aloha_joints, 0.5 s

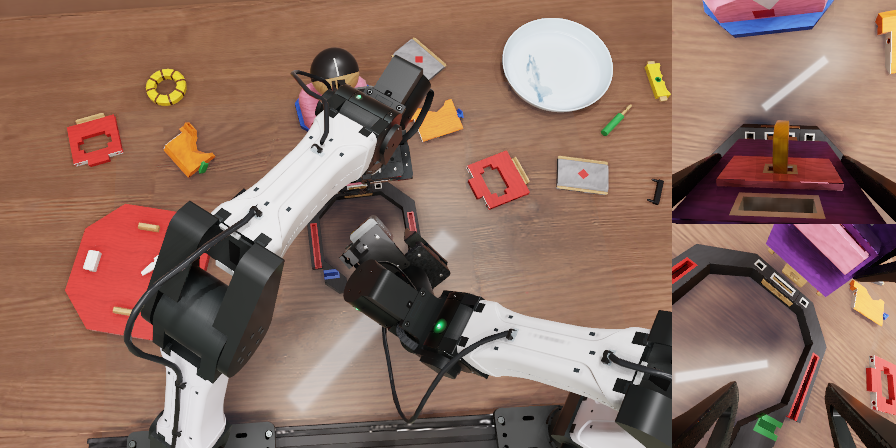R joints 57 89 35 -5 36 5, 262 -32 61, 76 5 -65, 45 -76 47, 59. L joints -37 118 95 -55 -11 -40, 379 10 90, 27 0 -96, 7 -100 2, 80. Camera 30 52 850, 33 0 -94, -6 -100 -2
[-0.638, 2.065, 1.660, -0.952, -0.189, -0.695, 0.86, 0.999, 1.551, 0.612, -0.085, 0.625, 0.091, 0.63]

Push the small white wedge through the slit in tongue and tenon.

[-0.644, 2.067, 1.635, -0.934, -0.193, -0.690, 0.43, 0.999, 1.551, 0.612, -0.085, 0.625, 0.091, 0.64]
